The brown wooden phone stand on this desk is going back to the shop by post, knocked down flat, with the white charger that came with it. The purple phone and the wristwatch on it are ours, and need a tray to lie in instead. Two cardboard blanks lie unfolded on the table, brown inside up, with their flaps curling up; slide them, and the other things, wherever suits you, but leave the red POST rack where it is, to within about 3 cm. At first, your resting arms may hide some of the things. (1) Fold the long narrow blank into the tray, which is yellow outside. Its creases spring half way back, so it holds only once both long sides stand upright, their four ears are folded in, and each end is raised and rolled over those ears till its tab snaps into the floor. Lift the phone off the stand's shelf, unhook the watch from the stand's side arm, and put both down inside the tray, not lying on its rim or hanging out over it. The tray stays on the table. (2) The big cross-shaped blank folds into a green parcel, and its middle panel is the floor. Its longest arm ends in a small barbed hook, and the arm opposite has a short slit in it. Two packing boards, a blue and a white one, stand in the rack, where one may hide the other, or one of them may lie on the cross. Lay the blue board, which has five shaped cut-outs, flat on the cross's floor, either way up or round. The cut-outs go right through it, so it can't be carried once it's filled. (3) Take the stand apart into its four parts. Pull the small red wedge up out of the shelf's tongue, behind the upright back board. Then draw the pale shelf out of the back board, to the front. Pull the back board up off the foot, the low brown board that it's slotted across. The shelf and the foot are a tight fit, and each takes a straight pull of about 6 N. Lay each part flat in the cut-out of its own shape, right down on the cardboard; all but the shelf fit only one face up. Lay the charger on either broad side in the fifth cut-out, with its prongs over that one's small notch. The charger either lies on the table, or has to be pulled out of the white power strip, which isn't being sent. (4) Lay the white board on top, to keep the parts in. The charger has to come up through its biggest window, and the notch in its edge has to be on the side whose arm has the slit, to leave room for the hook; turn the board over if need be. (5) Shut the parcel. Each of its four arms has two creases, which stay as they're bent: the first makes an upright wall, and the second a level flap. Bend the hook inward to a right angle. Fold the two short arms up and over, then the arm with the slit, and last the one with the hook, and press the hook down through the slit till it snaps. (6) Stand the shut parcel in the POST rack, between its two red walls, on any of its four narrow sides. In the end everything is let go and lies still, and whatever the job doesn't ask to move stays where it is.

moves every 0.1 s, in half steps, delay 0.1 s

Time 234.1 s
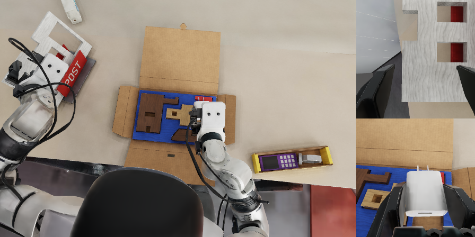C573 R513658306493553584600506504039e538651234 L408641324455551573555581478066e412617257

R506514487509520490490
R502514489507514493490
R500518490503510495490
R496520490
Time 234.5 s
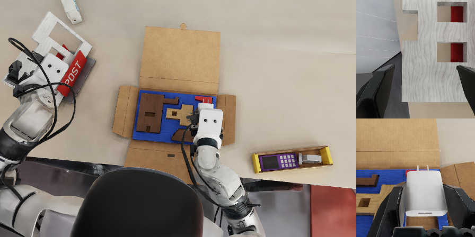C573 R515659305506548588600501492039e536652230 L408641324455551573555581478066e412617257

R494522491
R490524491
R490524491
R490518491
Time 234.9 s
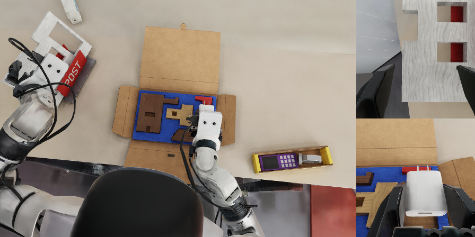C573 R516662305509547588599500490039e536652229 L408641324455551573555581478066e412617257

R492512491
R490510491
R490508491
R490508491
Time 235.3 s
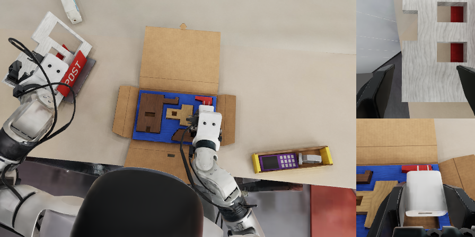C573 R516663305509547588599500490039e536652228 L408641324455551573555581478066e412617257

R492508491
R493506493
R495502497
R496500499
